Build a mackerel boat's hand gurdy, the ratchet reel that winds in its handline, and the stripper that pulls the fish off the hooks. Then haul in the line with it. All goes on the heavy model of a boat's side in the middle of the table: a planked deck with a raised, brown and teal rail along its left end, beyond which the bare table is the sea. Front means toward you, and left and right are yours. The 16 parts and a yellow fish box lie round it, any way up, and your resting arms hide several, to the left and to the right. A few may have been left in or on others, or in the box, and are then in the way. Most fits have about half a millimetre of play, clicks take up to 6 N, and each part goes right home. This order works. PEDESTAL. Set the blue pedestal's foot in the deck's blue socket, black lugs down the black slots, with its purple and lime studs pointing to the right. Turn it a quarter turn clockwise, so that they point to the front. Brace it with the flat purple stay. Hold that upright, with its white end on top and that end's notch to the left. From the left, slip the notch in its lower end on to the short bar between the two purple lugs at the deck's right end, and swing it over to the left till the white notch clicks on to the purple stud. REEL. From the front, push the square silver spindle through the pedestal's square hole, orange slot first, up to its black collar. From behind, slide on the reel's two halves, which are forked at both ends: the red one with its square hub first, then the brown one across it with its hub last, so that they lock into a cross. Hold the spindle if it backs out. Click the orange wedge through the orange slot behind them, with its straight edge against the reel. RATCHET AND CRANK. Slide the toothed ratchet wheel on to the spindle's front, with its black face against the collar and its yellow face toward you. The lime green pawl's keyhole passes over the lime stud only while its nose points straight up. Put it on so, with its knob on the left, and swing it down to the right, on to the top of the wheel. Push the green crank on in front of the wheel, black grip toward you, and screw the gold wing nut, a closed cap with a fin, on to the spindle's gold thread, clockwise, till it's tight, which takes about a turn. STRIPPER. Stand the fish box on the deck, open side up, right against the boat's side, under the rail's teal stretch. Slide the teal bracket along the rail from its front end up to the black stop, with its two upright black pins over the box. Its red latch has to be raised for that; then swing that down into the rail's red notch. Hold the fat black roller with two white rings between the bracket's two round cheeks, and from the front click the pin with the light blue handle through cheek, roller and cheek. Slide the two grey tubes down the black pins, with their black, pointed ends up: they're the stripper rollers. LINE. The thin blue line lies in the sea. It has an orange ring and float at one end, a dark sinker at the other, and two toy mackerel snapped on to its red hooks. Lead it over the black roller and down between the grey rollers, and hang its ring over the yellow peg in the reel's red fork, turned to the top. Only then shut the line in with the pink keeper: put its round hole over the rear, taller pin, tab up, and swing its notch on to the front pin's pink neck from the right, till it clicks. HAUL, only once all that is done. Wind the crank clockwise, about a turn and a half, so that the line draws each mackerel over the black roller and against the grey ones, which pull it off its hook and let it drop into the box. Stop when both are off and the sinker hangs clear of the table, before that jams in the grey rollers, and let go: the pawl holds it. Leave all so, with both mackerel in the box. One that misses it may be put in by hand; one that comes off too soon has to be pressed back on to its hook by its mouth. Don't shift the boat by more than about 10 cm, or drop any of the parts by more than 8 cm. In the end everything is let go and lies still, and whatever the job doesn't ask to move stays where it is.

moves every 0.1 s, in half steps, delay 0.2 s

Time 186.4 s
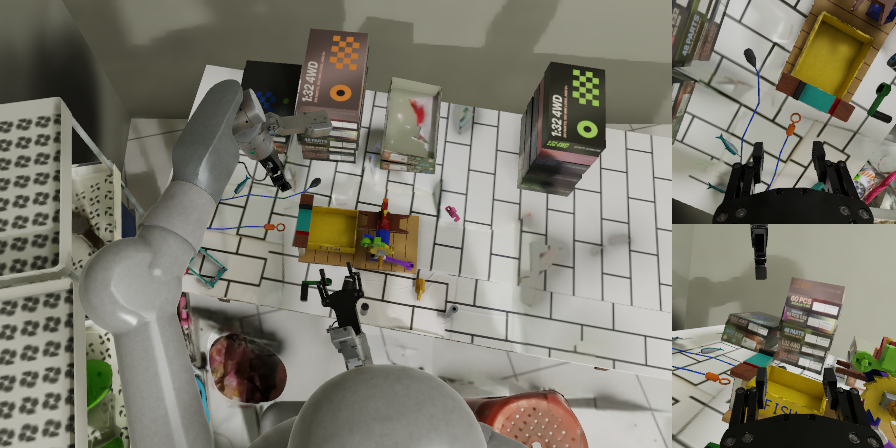C568 R503781340474477594595478521052e587772243 L477759381523597508533500406045e440684301

R439504498486480498500
R441504498488480498500
R433510499483478496500
R439504500486480498500
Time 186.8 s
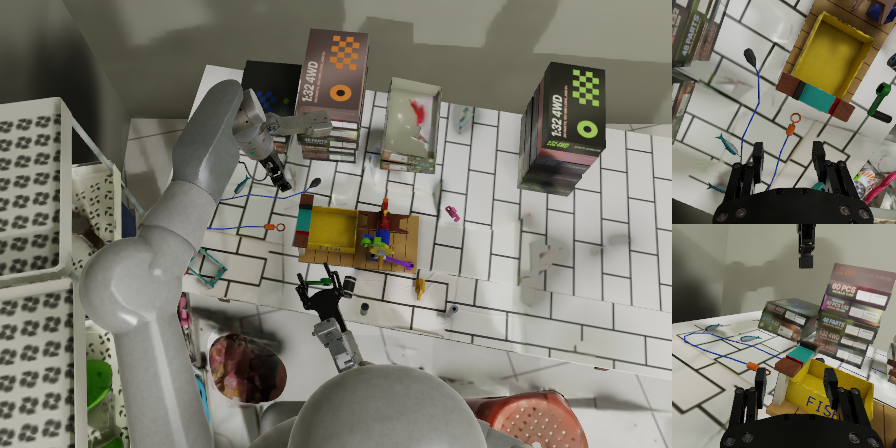C568 R491784340461490592591479536053e586772245 L477759381523597508533500406045e440684301

R439502500488480498500
R433508499483478496500
R441506500485482496500
R441506500487482496500
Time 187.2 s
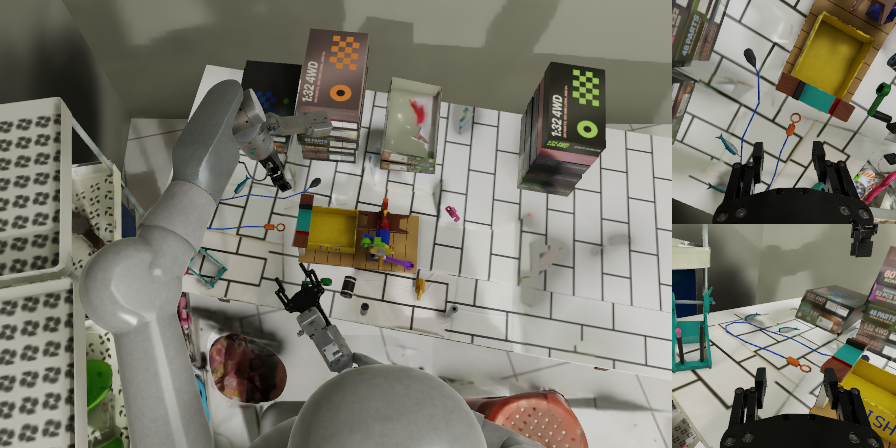C568 R478787339448502585584482552053e583772249 L477759381523597508533500406045e440684301

R433512499483478496500
R441508500486480498500
R442506504486482498500
R442510504485480496500
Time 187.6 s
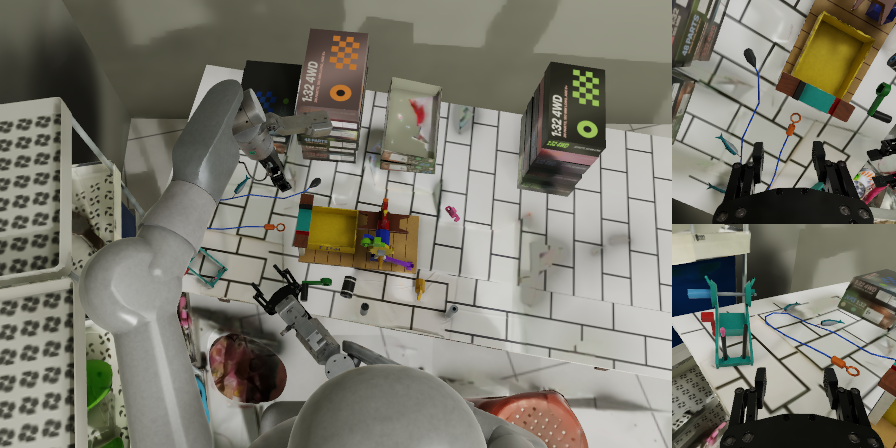C568 R465790338436513576575488565053e579771254 L477759381523597508533500406045e440684301

R444504503488482498500
R471500506494490499500
R476500503494492499500
R474506501492492499500
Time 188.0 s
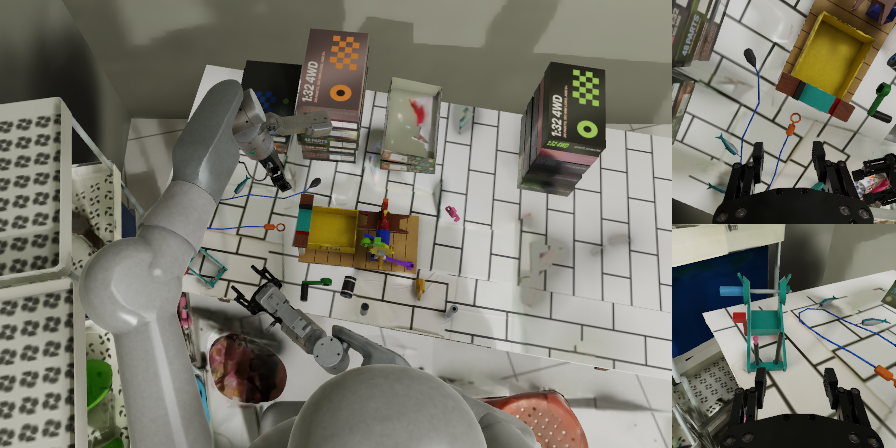C568 R454792338428522566566493575053e573770260 L477759381523597508533500406045e440684301

R472502502494492499500
R478502503494492499500
R482500504496494499500
R486500504496496501500e495490521
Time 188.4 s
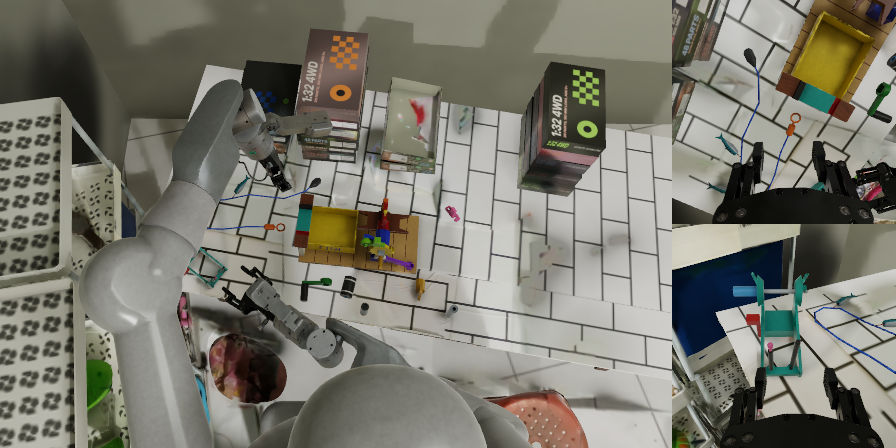C568 R449793337424526560562496579053e570769262 L477759381523597508533500406045e440684301

R486502502496494501500e497490523
R486502502498494498500
R486502502498494498500
R488498500
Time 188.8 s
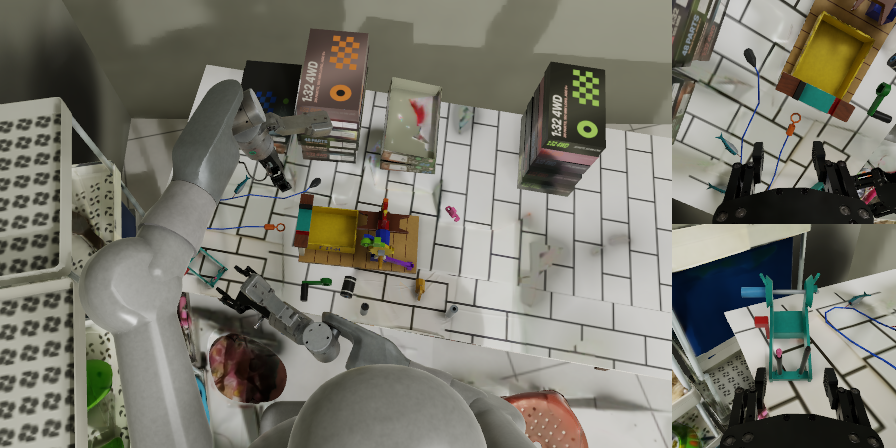C568 R446794337422528557559499581053e569767266 L477759381523597508533500406045e440684301

R496498503
hold
hold
hold
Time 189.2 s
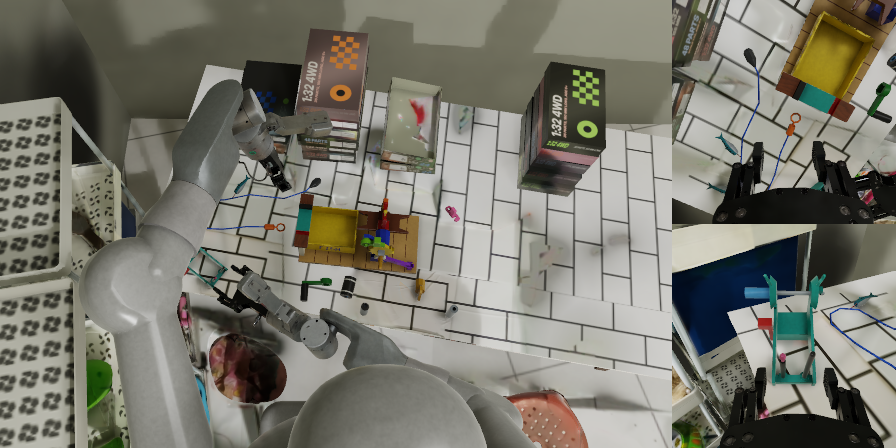C568 R444794338422529555557499582053e568766267 L477759381523597508533500406045e440684301

hold
hold
hold
R487506510
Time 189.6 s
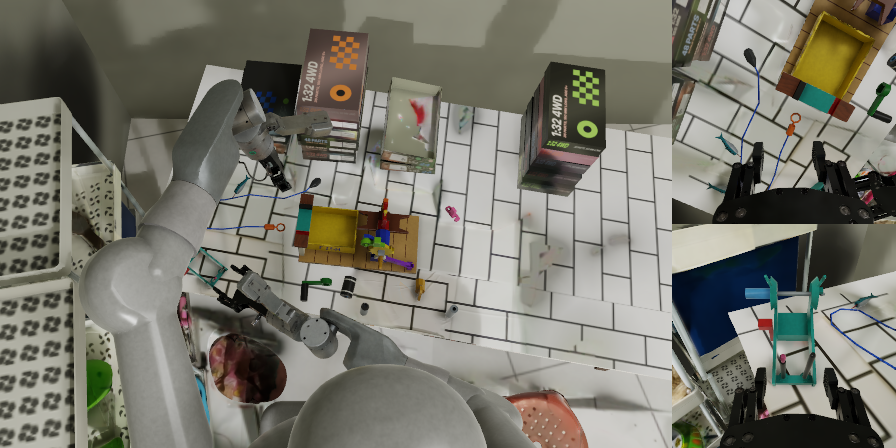C568 R444794338421529555557499582053e567766267 L477759381523597508533500406045e440684301

R475512522
R471508524
R475504522
R485500512500500500467
R495496505500502500467e498492512
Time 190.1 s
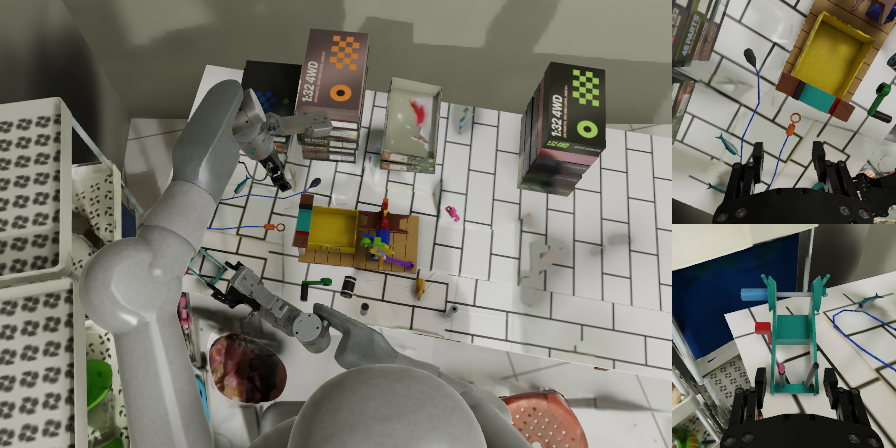C568 R440796341421529554557500582053e563765269 L477759381523597508533500406045e440684301

R500496502500500500477
R500498500502498500488
R502498502500500500488
R500498500500500502488
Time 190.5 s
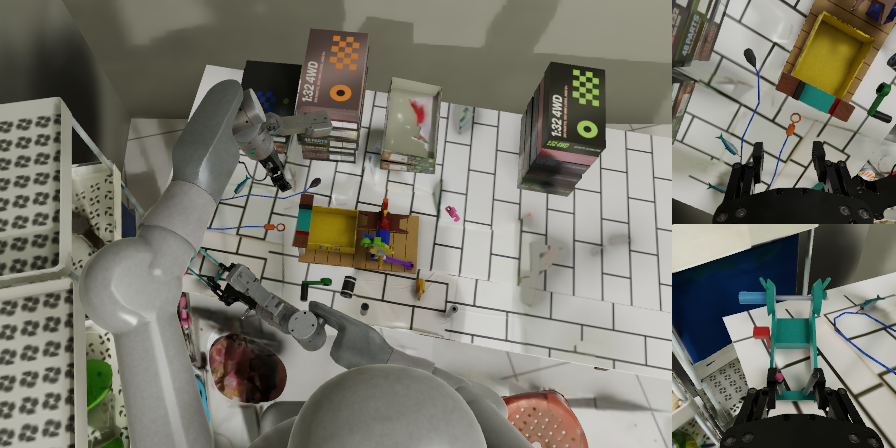C568 R438796342421529555557500582033e561764270 L477759381523597508533500406045e440684301

R504478501
R508460501
R510444503
R508442503
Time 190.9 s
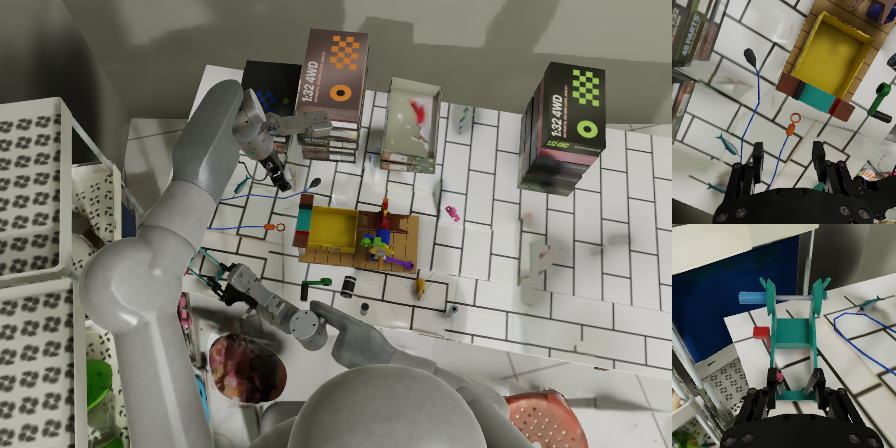C568 R439794341421529554557500582033e562764271 L477759381523597508533500406045e440684301

R506464503
R502484502
hold
hold
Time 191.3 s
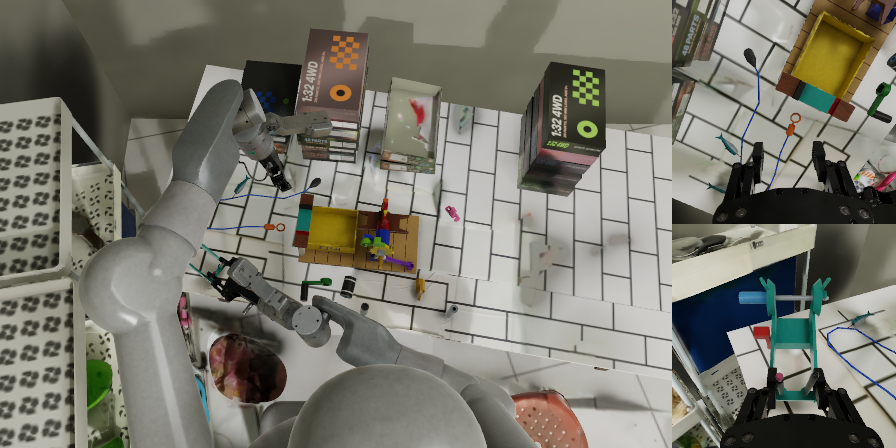C568 R440786342421529554557500582033e565763272 L477759381523597508533500406045e440684301

hold
R528492500499494496490
R557488502497488490490
R576484510497486490490
R552484509499490494490
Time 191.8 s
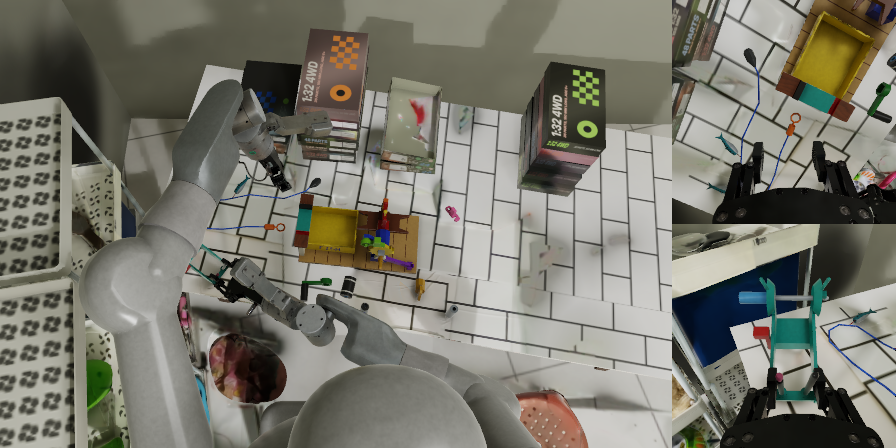C568 R444786341420531551554500584033e568763273 L477759381523597508533500406045e440684301

R552486509501490494490
R561484502499486492490
R576482512497486490490
R552486509499490494490
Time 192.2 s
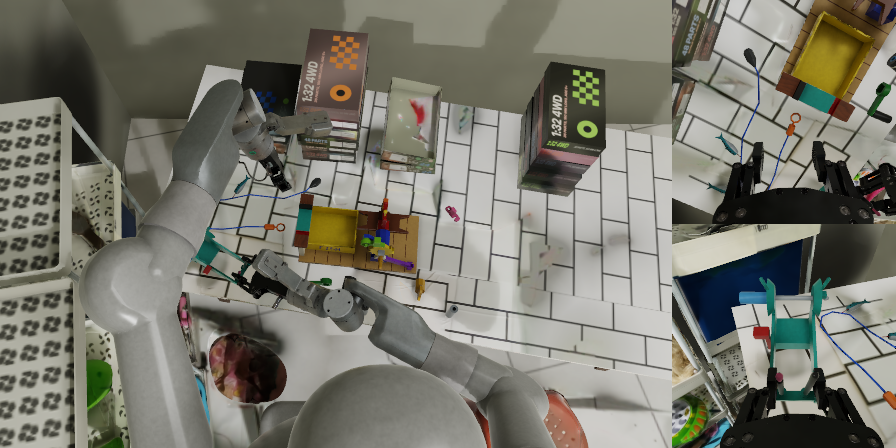C568 R455784341417537543546499589033e580760276 L477759381523597508533500406045e440684301

R552486511499490494490
R561486502497486490490
R576482512498486488490
R550484509501490494490
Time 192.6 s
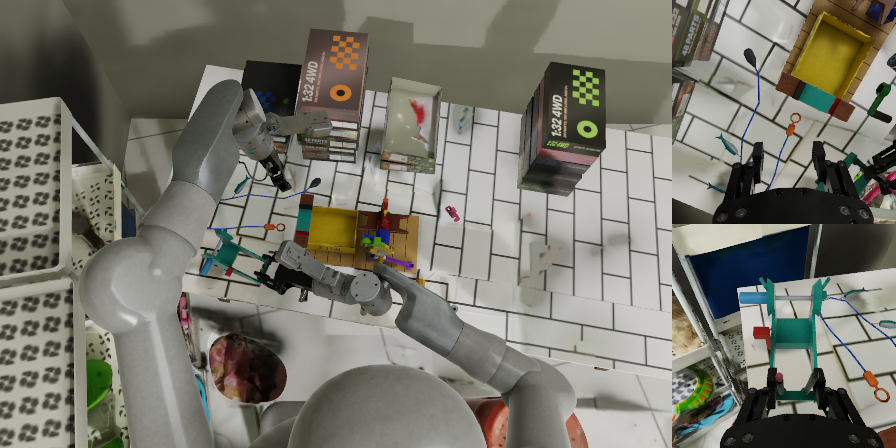C568 R467782342416542534537499593033e591755278 L477759381523597508533500406045e440684301

R552486509499490494490
R561484502497486492490
R576482512499486490490
R552486509499492494490
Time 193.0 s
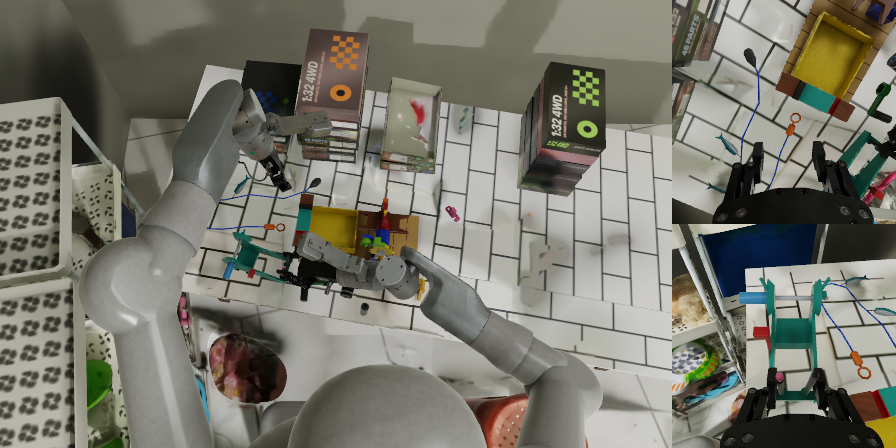C568 R479779342416548525528499596033e599749280 L477759381523597508533500406045e440684301

R550488509499492492490
R553488503497488492490
R558488510499490492490
R548492510499492494490
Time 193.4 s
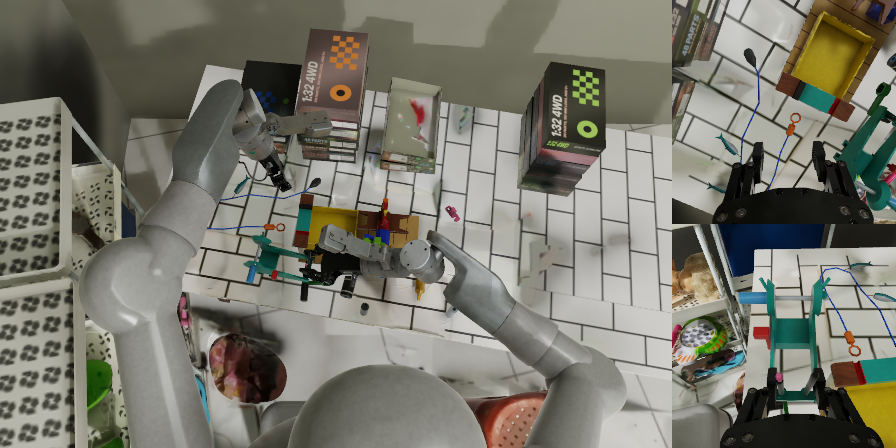C568 R490777342417553517519500598033e607742281 L477759381523597508533500406045e440684301

R535494507499494494490
R528498510499496496490
R524502511500496498490
R520504511
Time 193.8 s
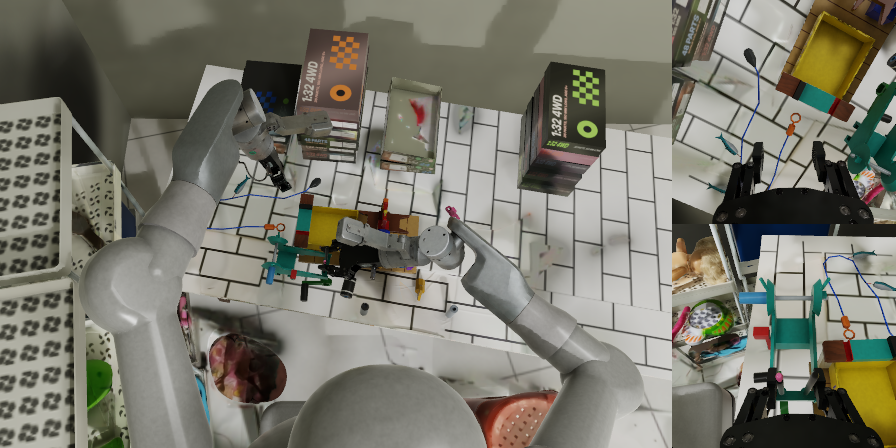C568 R498775343418556511513500599033e611737282 L477759381523597508533500406045e440684301

R517504510499498496490
R515502508
R515502510500498498490
R515504510
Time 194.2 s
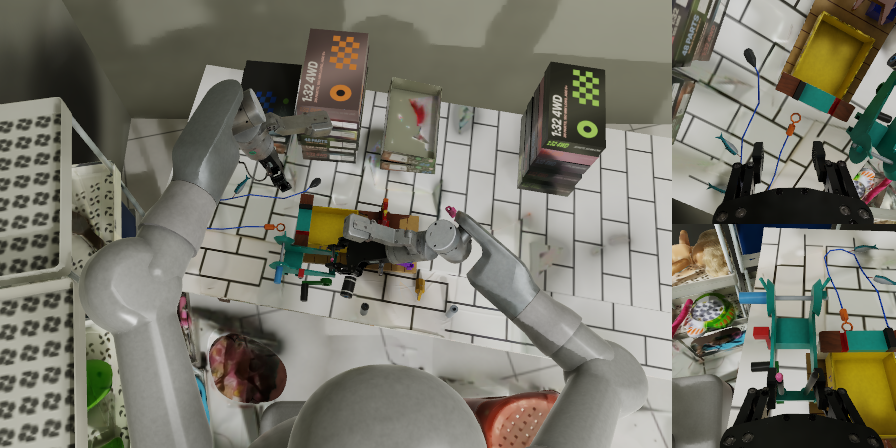C568 R502775345419557509511500599033e611735282 L477759381523597508533500406045e440684301

R511502509500498498490
R507500505
R501500504
hold
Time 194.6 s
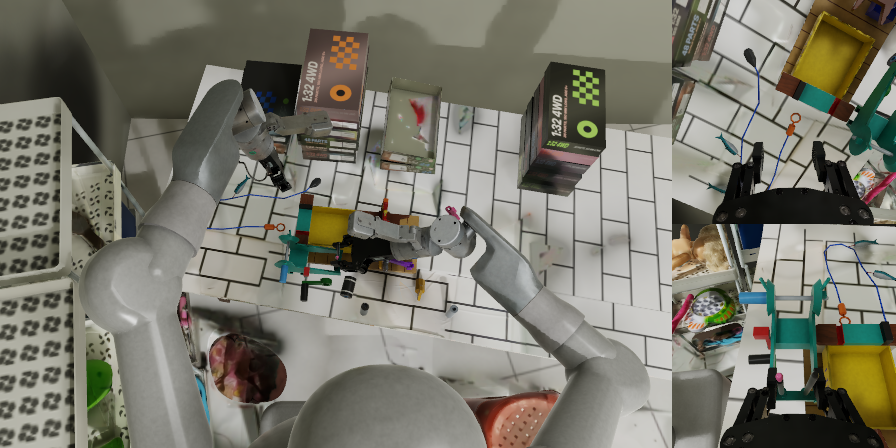C568 R504776346419558507510501600033e612734283 L477759381523597508533500406045e440684301

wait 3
R501500504
R501500506
R501500508
R501500508
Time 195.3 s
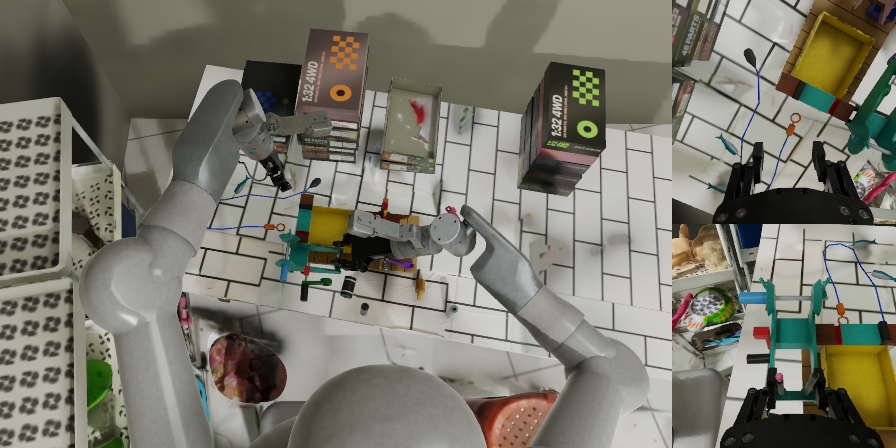C568 R504776347419558507509501600033e611734283 L477759381523597508533500406045e440684301

R501500510
R501500510
R501500506
hold
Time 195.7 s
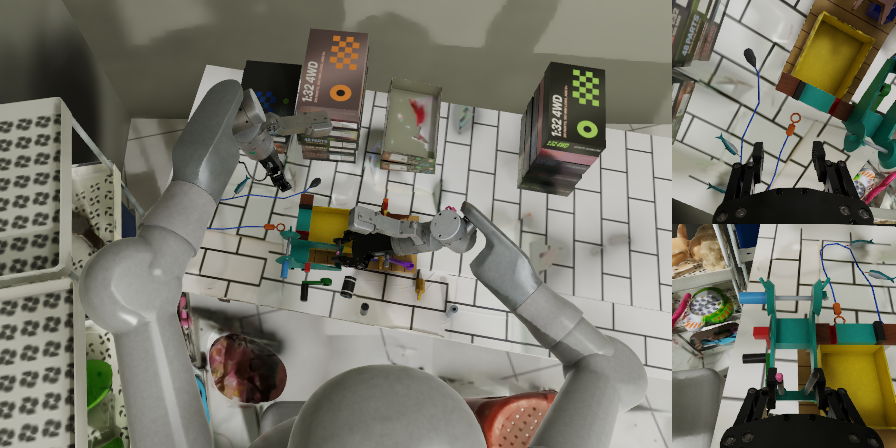C568 R504776348419558507509501600033e611734284 L477759381523597508533500406045e440684301

hold
hold
R501500506
R502500514
R502500518
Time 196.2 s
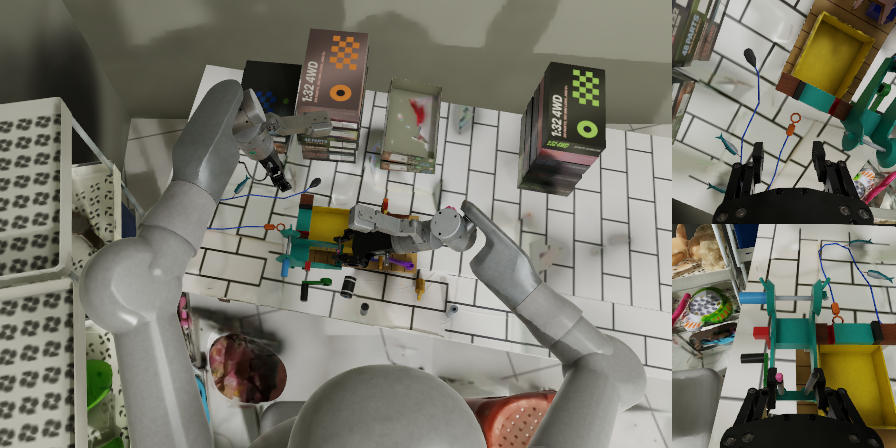C568 R505776349419558507509501600033e610734285 L477759381523597508533500406045e440684301

R500500516
R500500512
R502500512
R502500516
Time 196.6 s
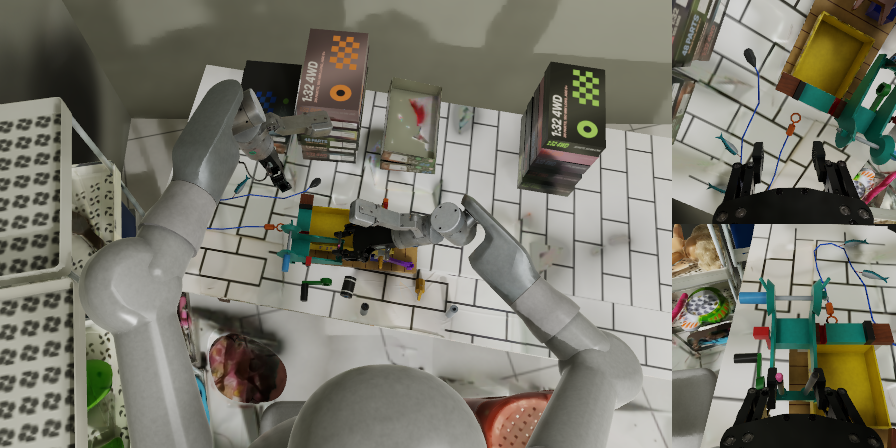C568 R505776352419558507509501600033e609733286 L477759381523597508533500406045e440684301

R502500514
R501500506
hold
hold
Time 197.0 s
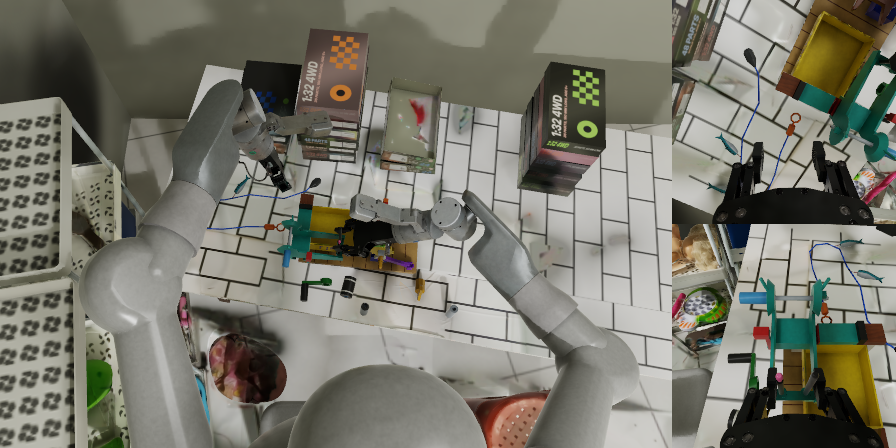C568 R505776354419558507509500600033e607733287 L477759381523597508533500406045e440684301

hold
R501500510
R500500518
R502500514
R502500512
R502500514
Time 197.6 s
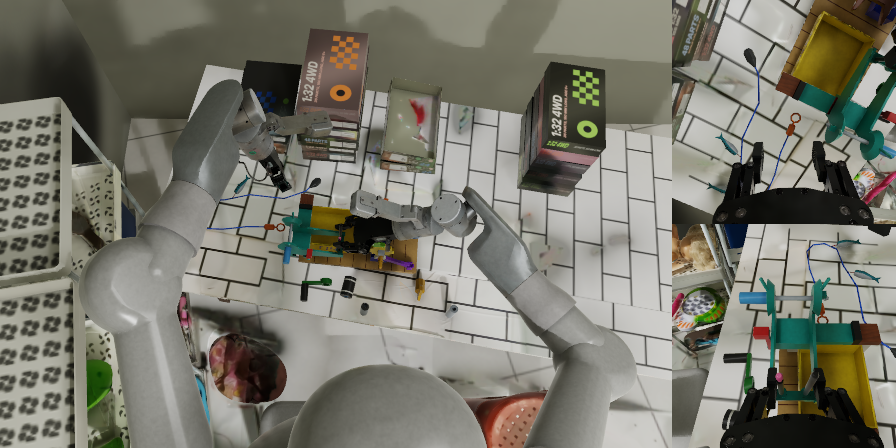C568 R505776356419558507509501600033e606733288 L477759381523597508533500406045e440684301

R502500516
R502500514
R502500516
R502500516
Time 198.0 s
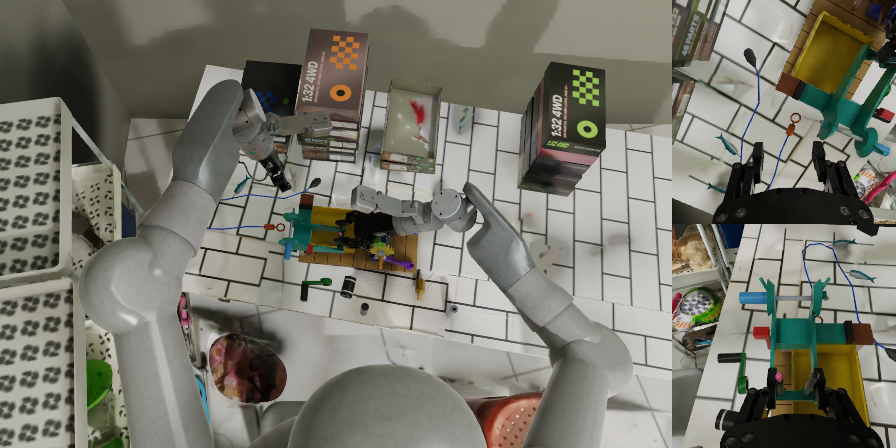C568 R506776359419558507509501600033e605732289 L477759381523597508533500406045e440684301

R501500510
hold
hold
hold
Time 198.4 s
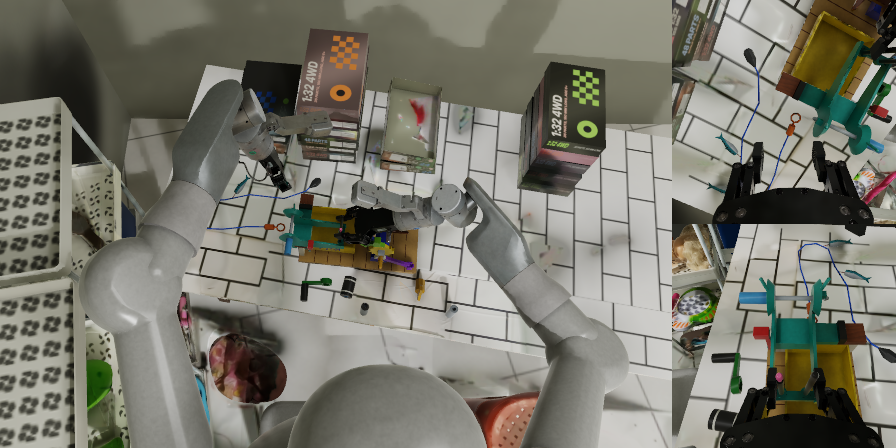C568 R506776361419558507509501600033e603732290 L477759381523597508533500406045e440684301

R501500510
R503500522
R502500528
R501500526
R502500516
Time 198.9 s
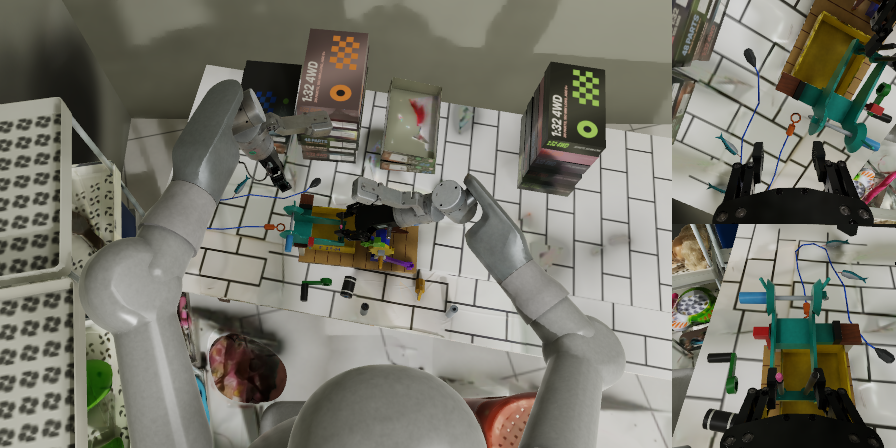C568 R506776364419558507509501600033e602731292 L477759381523597508533500406045e440684301

R502500514
R502500514
R502500516
R501500510
